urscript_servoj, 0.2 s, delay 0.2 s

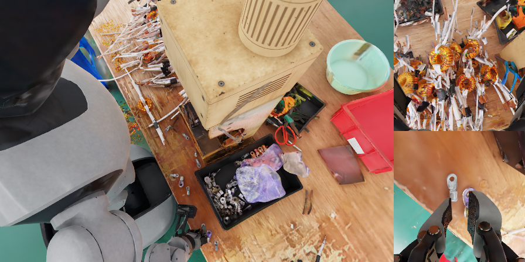R joints -136 -13 68 -123 -83 25 30, 163 -339 33, 50 1 -86, 75 -51 43, 17. L joints 79 -54 -113 -125 37 -6 -75, 461 347 411, 81 -22 -55, -26 -96 0, 121. Camera 180 -269 996, 16 29 -94, 88 -48 0
servoj([-2.3761, -0.2188, 1.1925, -2.1391, -1.4557, 0.4361, 0.5287]) # right
rq_move(218) # right
servoj([1.3727, -0.9344, -1.9637, -2.1846, 0.6406, -0.1041, -1.3171]) # left
rq_move(0) # left

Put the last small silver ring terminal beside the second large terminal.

servoj([-2.3514, 0.4190, 0.9682, -2.3386, -0.9212, 0.8415, 0.1853]) # right
rq_move(127) # right
